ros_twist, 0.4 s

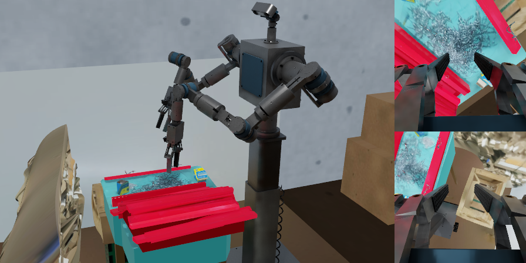R 453 -261 173, 41 11 -90, 26 -97 0, 58. L 492 53 96, 7 -8 -99, -70 -71 0, 56. Camera 982 1739 908, -32 -88 -34, -94 34 0

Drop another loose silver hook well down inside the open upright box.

right_twist: {linear: {x: 0.000, y: 0.000, z: 0.000}, angular: {x: 0.00, y: 0.00, z: 0.00}}
right_gripper: {position: 0.060}
left_twist: {linear: {x: -0.019, y: -0.036, z: -0.013}, angular: {x: 0.02, y: 0.04, z: -0.11}}
left_gripper: {position: 0.058}
